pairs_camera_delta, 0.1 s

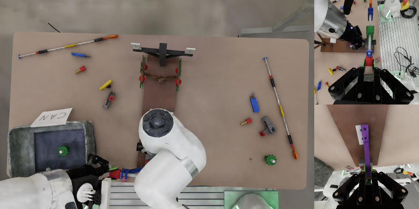R -2 177 770, -1 40 92, 100 8 -3, 16. L -135 206 631, 51 8 85, -11 99 -3, 26. Camera 852, -2 -2 -100

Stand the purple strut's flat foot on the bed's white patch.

R: position x=-5 y=+1 z=-3 rotation rx=-0.1 ry=+0.0 rz=+0.0 grip=-16 | L: rotation rx=+0.0 ry=+0.0 rz=-0.1 grip=-26
